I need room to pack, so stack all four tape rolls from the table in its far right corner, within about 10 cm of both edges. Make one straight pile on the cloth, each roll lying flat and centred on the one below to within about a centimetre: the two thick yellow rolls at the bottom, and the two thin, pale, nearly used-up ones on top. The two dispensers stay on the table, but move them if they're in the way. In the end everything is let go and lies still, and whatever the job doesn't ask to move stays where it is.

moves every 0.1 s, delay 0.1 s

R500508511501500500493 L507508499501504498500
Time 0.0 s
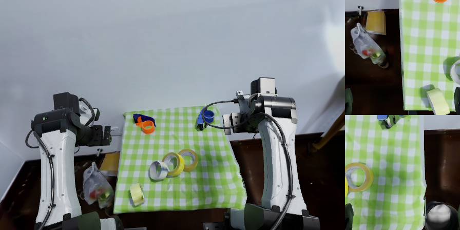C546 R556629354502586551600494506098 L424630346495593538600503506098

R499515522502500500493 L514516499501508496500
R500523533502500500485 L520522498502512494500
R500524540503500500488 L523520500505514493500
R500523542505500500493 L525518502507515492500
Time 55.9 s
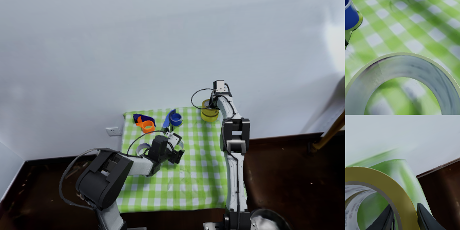C546 R563687446525577559595493469022 L499690376545561565581504441083

R500495499 L522478515508502492490
R500495499 L522480515508502493490
R501496499 L520480512507502493490
R501497499 L519480511508502493490
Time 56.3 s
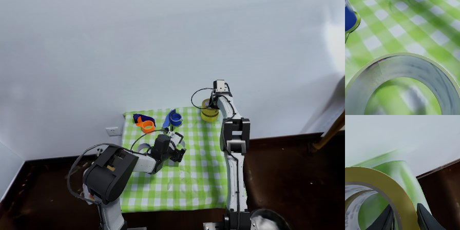C546 R563686446525576560595493469022 L501692378545561566581504441083

L519479511508502493490
L519481512508502493490
R500503499 L520481512507503493490
R500503499 L519478510507503493490
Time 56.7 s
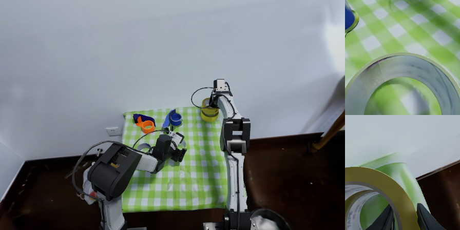C546 R563685446525576560595494469022 L502694380544561566581505441083

R500503499 L518476508507503493490
R500503499 L517475507507503493490
R500503499 L516475506507503493490
R500503499 L516475506507503493490
R500503499 L516476506507503493490
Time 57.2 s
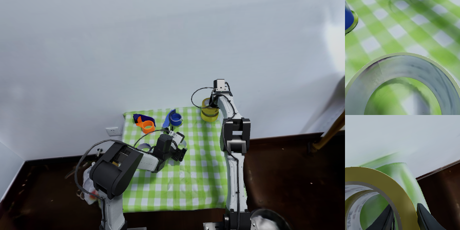C546 R563685446525576560595494469022 L503694381544560566581505441083

R500503499 L514478505507502493490
R500503499 L510483503505502495490
R500503499 L506490501503501497490
R500503499 L502495500
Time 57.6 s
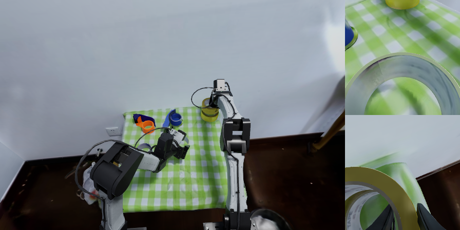C546 R563685446525576560595494469022 L506689382548554569581504441083

R500503499 L501496500
R501503499 L501498500
R500503499 L500498499
R500503499
R500503499
R500503499
R500503499
R500503499
R500503499
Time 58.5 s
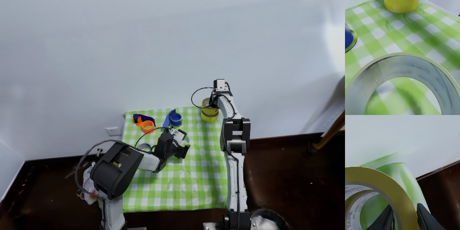C546 R563685446525576560595494469022 L506688382549553569580504441083

R500502499
hold
L499502500
L499502500
L500508499
L500514498
L500521498
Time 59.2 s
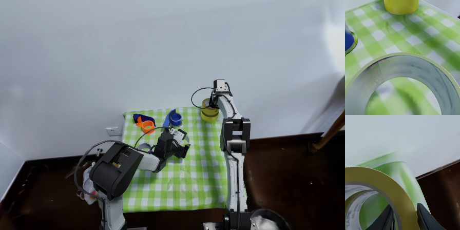C546 R563685446525576560595493469022 L506688383549552570580504440083

L499528497
L498530496
R501504500 L497531495497500502490
R501506501 L498526496
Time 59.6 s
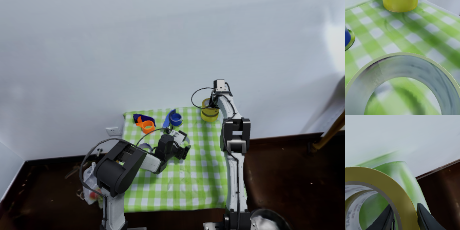C546 R563685446525576560595493469022 L507691383549552570580504440083

R502508501 L498525496
R501504503 L497524495
R501505504 L497524495
R500505505 L497523495
